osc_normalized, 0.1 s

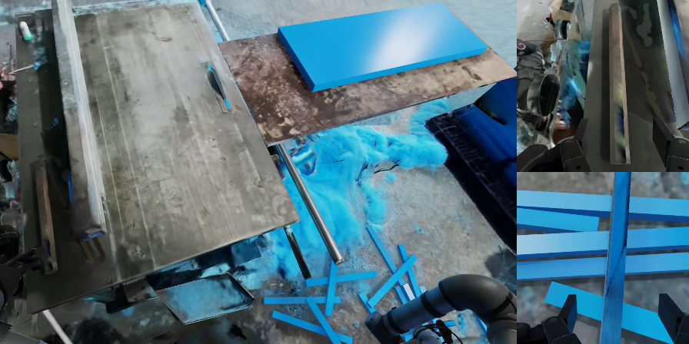R 11 -744 113, 1 -47 -88, -100 -3 0, 73. L 456 494 805, 64 12 -76, 18 -98 0, 57. Camera 210 99 1493, 45 -20 -87, -23 -97 11

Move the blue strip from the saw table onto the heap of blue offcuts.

[0.001, 0.000, 0.160, 0.000, 0.000, 0.000, -0.84, 0.000, 0.000, 0.000, 0.000, 0.000, 0.000, -0.32]
